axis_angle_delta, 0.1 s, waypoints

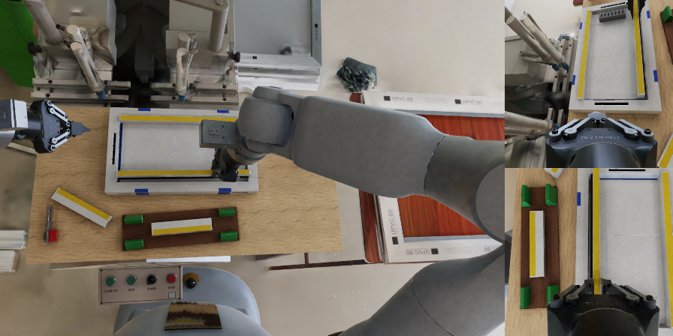R 360 -35 261, -1 23 -97, 100 4 0, 12. L 423 220 311, 29 -47 -84, -96 -12 -27, 0. Camera 142 9 1068, 27 -15 -95, 0 -99 16

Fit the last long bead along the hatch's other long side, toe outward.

right position: 0.1 0.0 -0.2; rotation: -1.00 0.00 -0.01 0.4; gripper: 0.0
left position: 0.0 0.0 0.0; rotation: -0.84 -0.55 0.07 0.1
